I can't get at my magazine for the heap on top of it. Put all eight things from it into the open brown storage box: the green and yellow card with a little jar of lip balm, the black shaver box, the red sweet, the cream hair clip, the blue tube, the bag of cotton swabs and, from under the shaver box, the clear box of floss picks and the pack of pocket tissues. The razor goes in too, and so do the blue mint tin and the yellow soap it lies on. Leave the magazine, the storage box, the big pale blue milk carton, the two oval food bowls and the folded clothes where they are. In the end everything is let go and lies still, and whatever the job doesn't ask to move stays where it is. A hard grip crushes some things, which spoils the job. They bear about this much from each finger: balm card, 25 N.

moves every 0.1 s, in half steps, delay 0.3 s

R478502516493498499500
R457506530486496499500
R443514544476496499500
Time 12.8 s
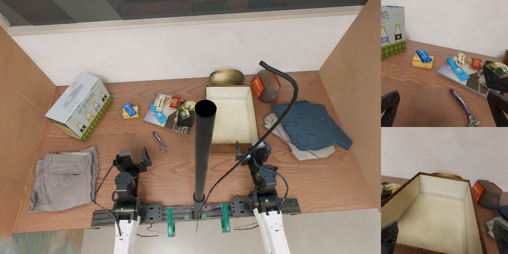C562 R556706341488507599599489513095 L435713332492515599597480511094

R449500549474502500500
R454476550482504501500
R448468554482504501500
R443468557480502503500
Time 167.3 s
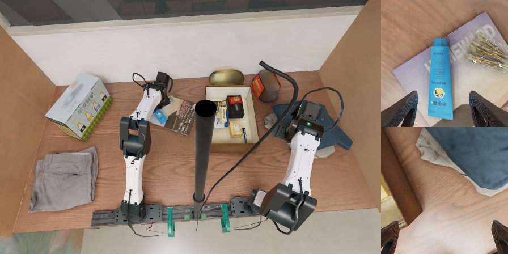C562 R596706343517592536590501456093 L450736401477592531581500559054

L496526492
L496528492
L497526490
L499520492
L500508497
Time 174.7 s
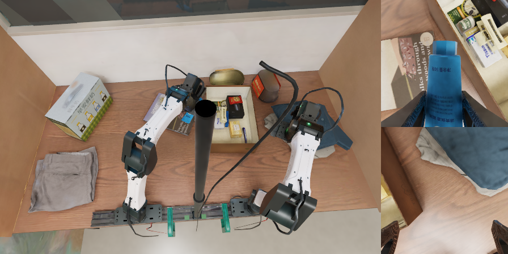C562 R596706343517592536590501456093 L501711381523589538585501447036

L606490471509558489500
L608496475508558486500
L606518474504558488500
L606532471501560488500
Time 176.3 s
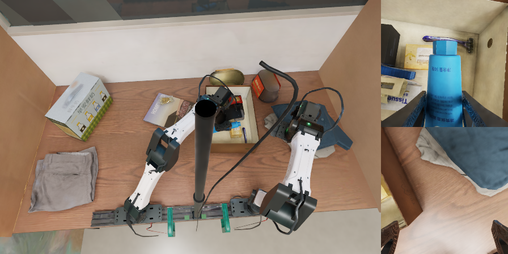C562 R596706343517592536590501456093 L540726363550586501512494401036

L517584481489514507500
L515578484489512507500
L513566487491510505500
L513556490494508505500
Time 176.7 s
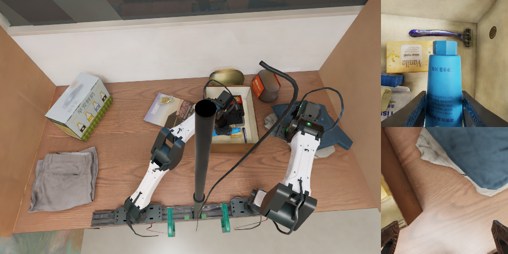C562 R596706343517592536590501456093 L542735361547588495505492400036

L512554491494508505500
L512554491495506504500
L511550493495506504500
L511542493495506504500
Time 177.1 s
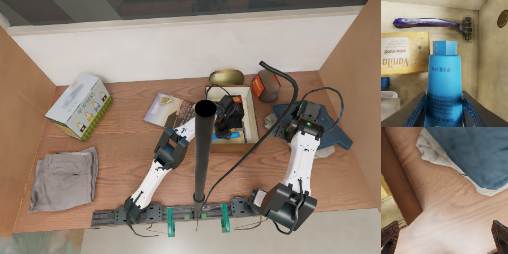C562 R596706343517592536590501456093 L542742360543590492503489401036

L509548492495506504500
L509548492495506504500
L509548492495506504500
L509548492495506504500
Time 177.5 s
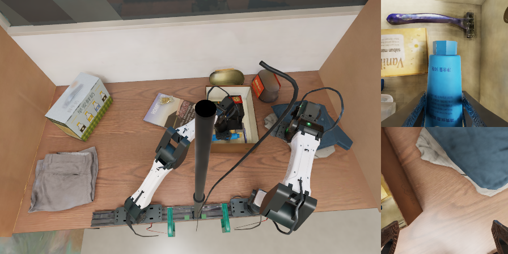C562 R596706343517592536590501456093 L542744359542590491503489401036

L509546492495504504500
L511540493495504504500
L511534493496504502500
L511534493496504502500
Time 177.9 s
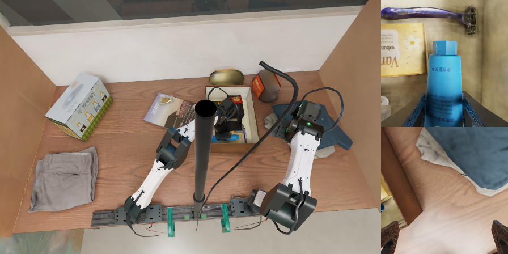C562 R596706343517592536590501456093 L541747359541591490502488401036

L509532495496504502500
L511532493494504501500
L509526495
L507512498
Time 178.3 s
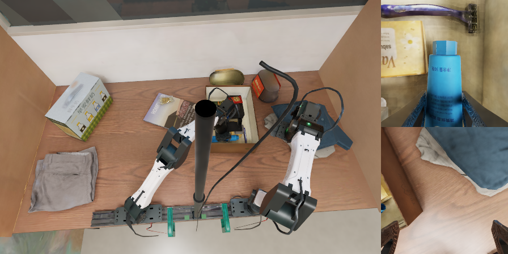C562 R596706343517592536590501456093 L541748359540591490502488401036

L507498501
L504496498
L501500496
L501500496
